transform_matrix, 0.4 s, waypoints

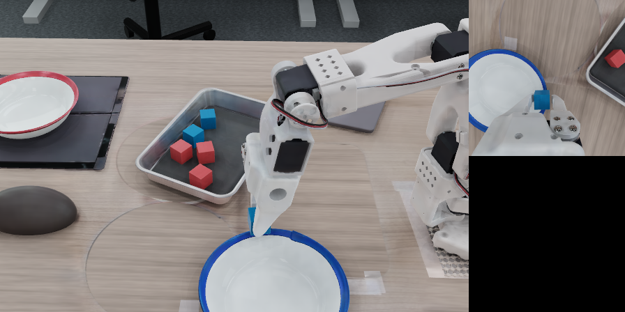R 220 42 62, 16 3 -99, 14 -99 -1, 19. Camera 233 410 465, 2 -75 -66, -100 -3 0
matrix: 0.977 0.144 0.157 0.220 0.140 -0.990 0.035 0.042 0.160 -0.012 -0.987 0.062; gripper: 0.019

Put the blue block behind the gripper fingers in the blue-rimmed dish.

matrix: 0.945 0.293 0.144 0.221 0.289 -0.956 0.050 0.087 0.153 -0.006 -0.988 0.057; gripper: 0.000
